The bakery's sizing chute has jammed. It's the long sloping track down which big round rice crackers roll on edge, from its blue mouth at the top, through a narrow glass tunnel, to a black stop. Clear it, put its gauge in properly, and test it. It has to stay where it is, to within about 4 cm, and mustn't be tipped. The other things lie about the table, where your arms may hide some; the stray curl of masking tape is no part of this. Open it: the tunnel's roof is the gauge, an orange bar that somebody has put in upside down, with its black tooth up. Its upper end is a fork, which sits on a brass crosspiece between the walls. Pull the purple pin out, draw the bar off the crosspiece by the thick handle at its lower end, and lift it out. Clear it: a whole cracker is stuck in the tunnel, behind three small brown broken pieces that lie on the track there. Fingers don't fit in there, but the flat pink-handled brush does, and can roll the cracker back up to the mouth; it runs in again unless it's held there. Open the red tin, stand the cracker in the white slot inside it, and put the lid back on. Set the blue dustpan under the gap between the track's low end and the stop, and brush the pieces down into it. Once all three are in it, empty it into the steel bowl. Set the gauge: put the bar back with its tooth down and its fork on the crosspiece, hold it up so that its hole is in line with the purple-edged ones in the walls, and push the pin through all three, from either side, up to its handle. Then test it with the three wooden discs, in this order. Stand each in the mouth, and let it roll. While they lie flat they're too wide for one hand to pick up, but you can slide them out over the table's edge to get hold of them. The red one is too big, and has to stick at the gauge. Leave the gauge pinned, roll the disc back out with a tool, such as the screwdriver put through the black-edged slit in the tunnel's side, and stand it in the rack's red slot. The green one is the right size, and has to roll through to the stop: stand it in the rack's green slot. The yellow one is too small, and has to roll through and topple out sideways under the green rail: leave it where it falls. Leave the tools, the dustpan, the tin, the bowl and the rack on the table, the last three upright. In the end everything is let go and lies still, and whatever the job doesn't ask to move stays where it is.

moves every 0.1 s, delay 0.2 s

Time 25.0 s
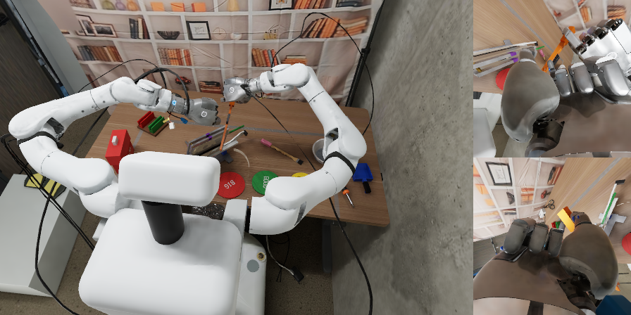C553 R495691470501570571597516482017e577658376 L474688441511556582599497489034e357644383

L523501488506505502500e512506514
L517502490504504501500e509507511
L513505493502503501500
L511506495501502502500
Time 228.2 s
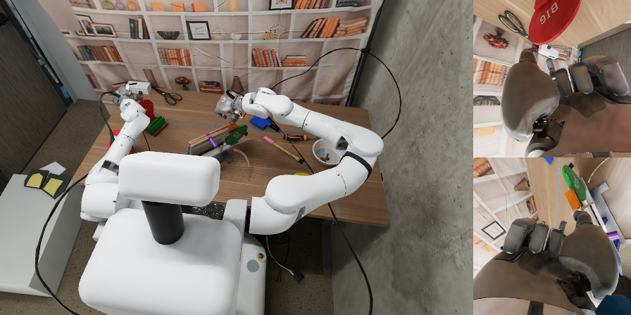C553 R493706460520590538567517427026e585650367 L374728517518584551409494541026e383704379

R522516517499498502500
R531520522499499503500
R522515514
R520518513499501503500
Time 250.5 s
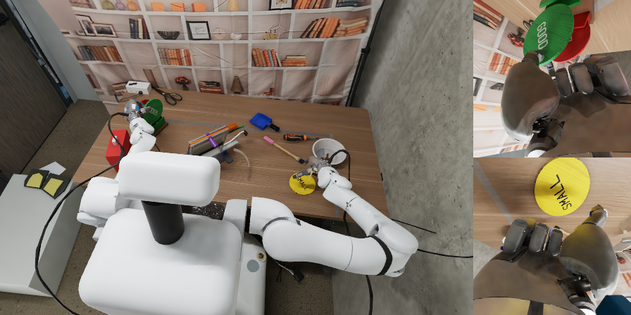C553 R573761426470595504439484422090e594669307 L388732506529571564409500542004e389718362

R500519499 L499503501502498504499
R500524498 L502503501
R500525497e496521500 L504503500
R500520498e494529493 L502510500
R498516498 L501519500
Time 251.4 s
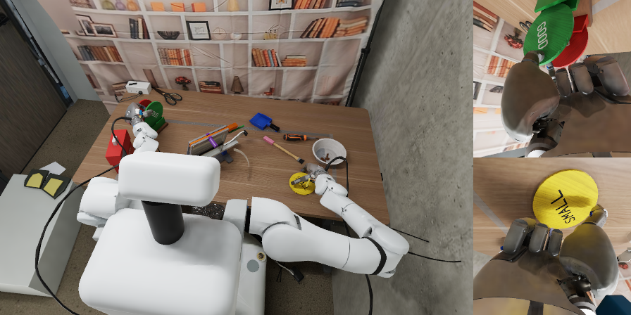C553 R573774425471595504440485422090e592678307 L387740506526570566409495540004e391720361

R499500492 L500510499
R498500483 L500504499
R497501477e494504477 L500501500500500499527
R496501476e492506475 L501500500500500499527
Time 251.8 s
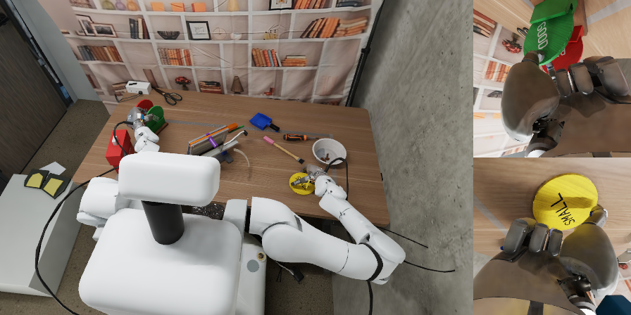C553 R573774423470595504439484422090e590681302 L387744506526571566409496540004e392720360

R495501476 L501501500500500500518
R496501477 L502501499
R496501476 L499492494
R496502476 L497483489
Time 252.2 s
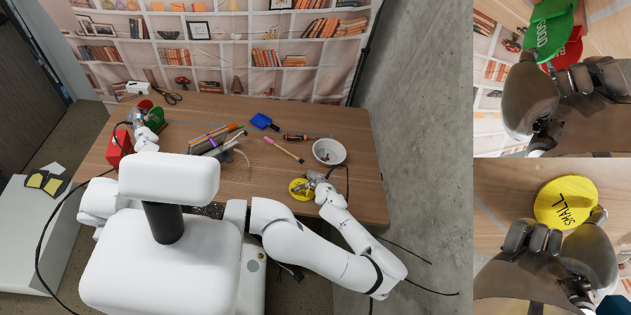C553 R572774414470595504439485422090e588681294 L387744506526571566408496540026e392720360

R495501476 L494476485
R495501476 L493476483
R495502477 L497475479
R496502480 L499476476
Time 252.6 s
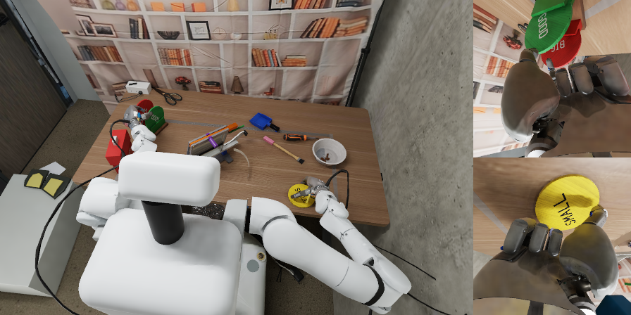C553 R570774405470595504439485422090e586680286 L386736501526570566408496540026e389720357

R497501484 L501479479
R497501485 L501484482
R497501485 L501487485
R497502486 L501490487
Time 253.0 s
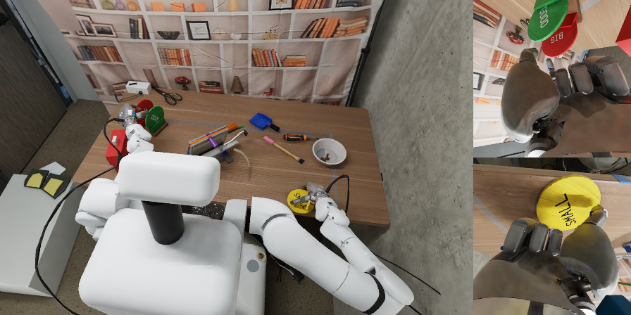C553 R569774399470595504439485422090e584678281 L385727493526570566408496540026e386721352

R498502488 L501492489
R499502492 L501496493
R499503491 L500499497
R498503490
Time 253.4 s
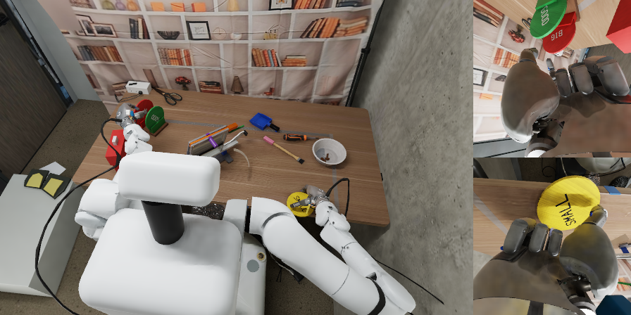C553 R569773396470595505439485422090e583677277 L386723489526570566408496540026e384721350

R498503489
R498503489
R498503488
R498503489
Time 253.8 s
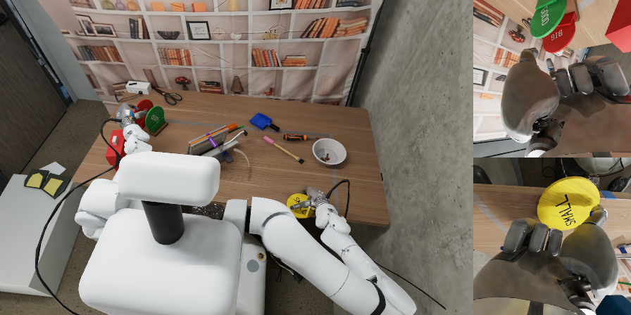C553 R568773394470595505439485422090e583676276 L386723489526571566409496540026e384721350

R498504492 Le505503499
R499504494 Le505503499
R499504495 L502501500
R499504495 L502502500
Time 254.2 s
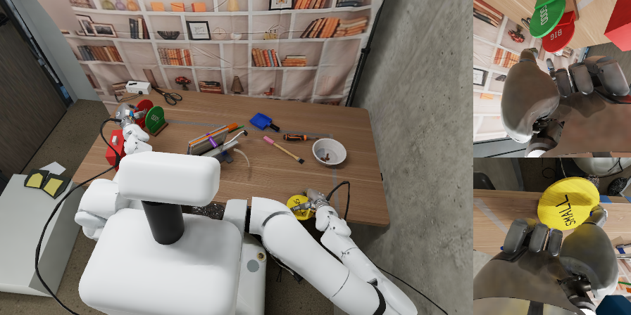C553 R568773392470595505439485422090e582675274 L385723489525571566408495540026e384721350

R499504495
R499504495
R499504495
R499503496
R499503496
R499503496
R500503496
R500503497
R500503497
R500503497
R500503497
R500503497
R500503497
R500503497
R500501502
R501499506
R501487507
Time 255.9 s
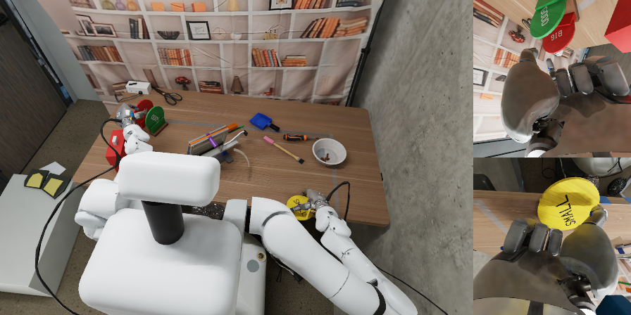C553 R568773392470595505439485422090e582675274 L386724489526571566408496540026e385721350

R501475506
R502467508501501500500
R502466509
R502475502505505503500
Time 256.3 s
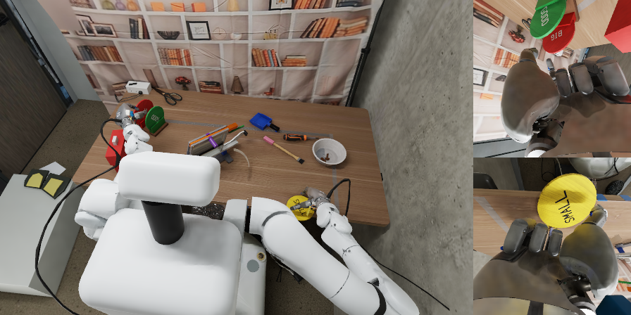C553 R568768392469595502439481423090e581674272 L386724489526571566408496540026e385721350

R501483496508510506500
R500491488508514509496
R496491487509514510500
R497492486509514511494
